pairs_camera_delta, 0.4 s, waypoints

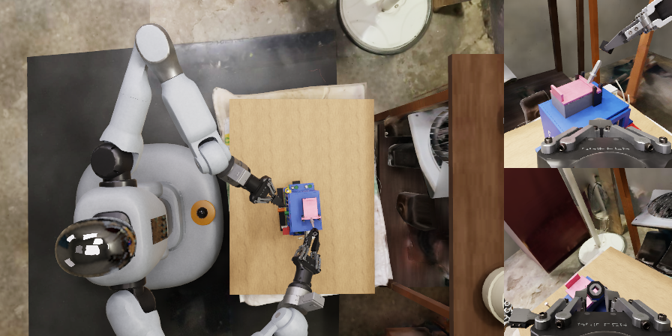R 186 199 1632, 28 -79 54, 74 53 41, 22. L 99 117 1689, 72 50 49, -55 83 -4, 0. Camera 1992, 2 -1 -100

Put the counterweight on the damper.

R: position x=+1 y=-5 z=+8 rotation rx=+0.0 ry=-0.2 rz=+0.0 grip=-22 | L: position x=+0 y=+0 z=+0 rotation rx=+0.0 ry=-0.1 rz=-0.1
